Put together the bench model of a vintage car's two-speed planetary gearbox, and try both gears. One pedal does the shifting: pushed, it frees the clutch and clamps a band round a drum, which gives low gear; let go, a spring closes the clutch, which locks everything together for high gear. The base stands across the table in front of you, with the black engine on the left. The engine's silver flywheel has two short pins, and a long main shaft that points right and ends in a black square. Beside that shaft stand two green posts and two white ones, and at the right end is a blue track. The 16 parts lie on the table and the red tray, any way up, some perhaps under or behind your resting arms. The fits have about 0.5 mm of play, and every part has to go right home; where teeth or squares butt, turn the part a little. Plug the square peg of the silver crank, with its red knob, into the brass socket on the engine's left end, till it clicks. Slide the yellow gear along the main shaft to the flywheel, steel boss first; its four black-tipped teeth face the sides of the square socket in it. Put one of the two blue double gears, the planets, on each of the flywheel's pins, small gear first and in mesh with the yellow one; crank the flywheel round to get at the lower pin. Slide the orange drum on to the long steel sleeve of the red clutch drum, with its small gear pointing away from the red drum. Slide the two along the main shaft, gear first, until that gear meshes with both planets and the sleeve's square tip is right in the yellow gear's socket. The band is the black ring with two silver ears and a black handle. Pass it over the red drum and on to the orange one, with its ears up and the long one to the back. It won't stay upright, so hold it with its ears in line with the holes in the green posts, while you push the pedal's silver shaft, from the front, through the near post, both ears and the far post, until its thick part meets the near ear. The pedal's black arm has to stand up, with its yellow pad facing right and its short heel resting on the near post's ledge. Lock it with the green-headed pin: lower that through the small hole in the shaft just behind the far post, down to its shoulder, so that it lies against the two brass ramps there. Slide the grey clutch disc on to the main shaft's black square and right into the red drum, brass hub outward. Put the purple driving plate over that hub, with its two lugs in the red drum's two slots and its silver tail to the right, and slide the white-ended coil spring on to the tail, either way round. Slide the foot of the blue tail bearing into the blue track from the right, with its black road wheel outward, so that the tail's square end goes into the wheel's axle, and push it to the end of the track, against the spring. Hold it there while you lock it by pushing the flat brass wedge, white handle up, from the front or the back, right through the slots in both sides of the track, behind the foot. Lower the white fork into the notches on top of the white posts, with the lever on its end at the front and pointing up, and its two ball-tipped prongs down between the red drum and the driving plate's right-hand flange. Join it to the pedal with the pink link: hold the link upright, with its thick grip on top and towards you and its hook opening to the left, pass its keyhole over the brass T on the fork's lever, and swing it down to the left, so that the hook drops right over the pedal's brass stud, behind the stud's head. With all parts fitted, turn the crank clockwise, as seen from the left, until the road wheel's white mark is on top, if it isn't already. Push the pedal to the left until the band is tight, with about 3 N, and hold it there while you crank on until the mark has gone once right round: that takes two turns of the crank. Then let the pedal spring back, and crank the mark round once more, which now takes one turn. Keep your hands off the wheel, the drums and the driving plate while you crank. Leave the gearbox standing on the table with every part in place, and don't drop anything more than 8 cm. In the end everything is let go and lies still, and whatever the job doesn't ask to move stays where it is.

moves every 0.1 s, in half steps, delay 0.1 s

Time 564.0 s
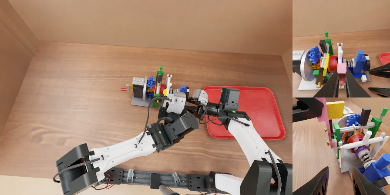C567 R544678321417541538542499591035 L531661320513536592599502485011

L467508495500498482490
L465508495498496478490
L463510495498496476490
L464510497498496474490
L466510497498496472490
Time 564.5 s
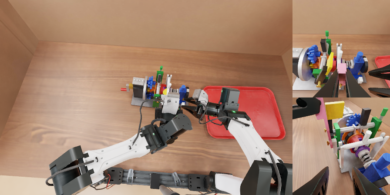C567 R544678321417541538542499591035 L528661320518533593598490485011

L468510497496496472490
L468510499495496470490
L468512499495496470490
L468514499494496470490
L468514499494496470490
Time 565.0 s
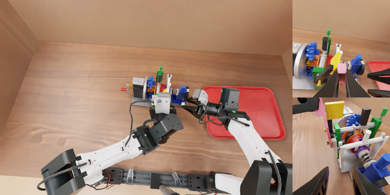C567 R544678321417541538542499591035 L525662320523531592595473485011

L468516499494496470490
L468516497494496470490
L470518497494496470490
L470518497494496470490
L472518496492496471490
